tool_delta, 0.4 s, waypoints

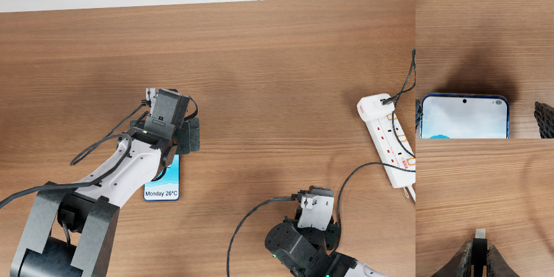R 204 882 187, 12 59 80, 99 -3 -13, 11. L -85 875 347, 0 88 48, 100 -1 3, 89. Camera 906, 0 93 36, 100 0 0

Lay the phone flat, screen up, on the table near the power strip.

R511500496499506503489 L484489506502495501501
